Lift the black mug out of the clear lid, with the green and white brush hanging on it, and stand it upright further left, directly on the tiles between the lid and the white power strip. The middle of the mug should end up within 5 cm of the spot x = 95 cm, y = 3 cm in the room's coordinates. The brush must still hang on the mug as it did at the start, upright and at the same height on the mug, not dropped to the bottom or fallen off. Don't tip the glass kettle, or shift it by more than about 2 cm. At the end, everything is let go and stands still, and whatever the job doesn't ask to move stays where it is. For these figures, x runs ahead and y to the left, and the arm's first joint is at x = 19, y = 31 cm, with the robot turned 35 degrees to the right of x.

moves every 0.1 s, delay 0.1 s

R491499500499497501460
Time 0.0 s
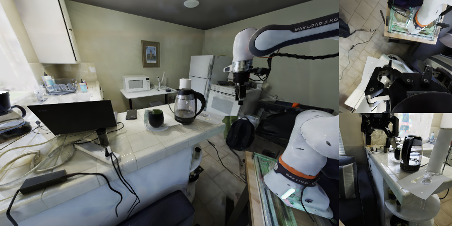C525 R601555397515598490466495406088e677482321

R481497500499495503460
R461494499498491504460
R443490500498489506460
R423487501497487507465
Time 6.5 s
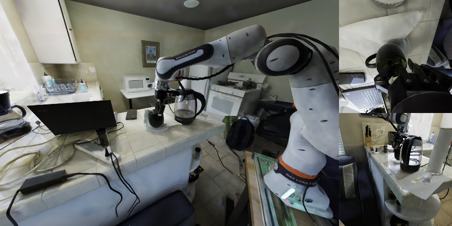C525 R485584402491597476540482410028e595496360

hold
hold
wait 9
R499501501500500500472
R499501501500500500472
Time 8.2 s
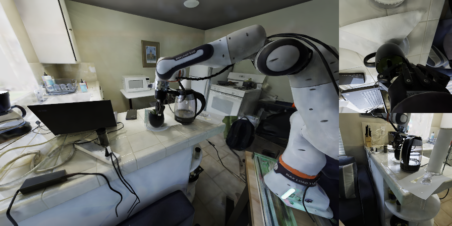C525 R485584402491597476540482410007e594496360

R499500501500499500493
hold
hold
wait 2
R500494500
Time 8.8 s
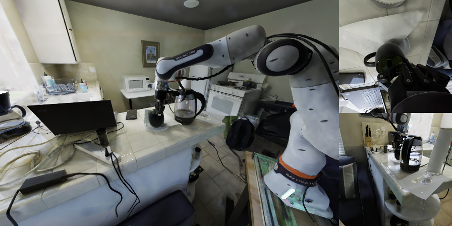C525 R485584402491597476540482410007e594497360

R500489500
R499478499
R498468498
R495462496
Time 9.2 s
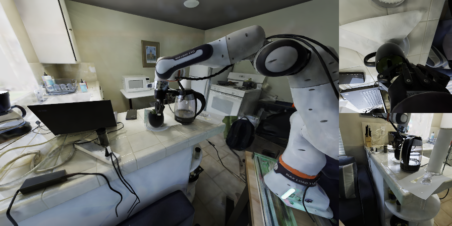C525 R485583402492597476541481411007e594497360

R493461494
R495469495
R498478495501503499493
R500486496501503499493
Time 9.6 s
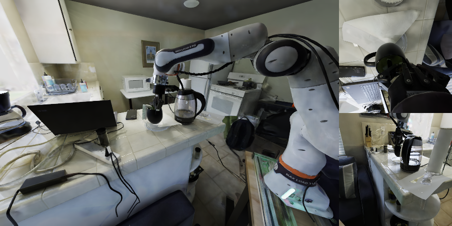C525 R483576401491597475543481412007e594497360

R501490497501503499493
R501491498501503499493
R501490498501503499493
R502490498
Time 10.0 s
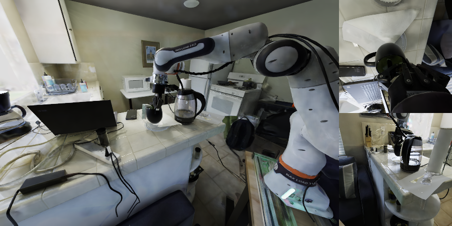C525 R483575400491597475542481411007e594497360

R502492499
R503494500
R504497500
R504498500
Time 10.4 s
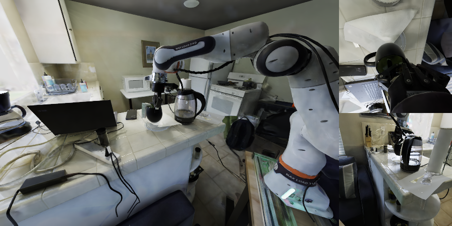C525 R482573400491597476540481410007e594497360

R503499500
R503500499
R502501499
R502502499
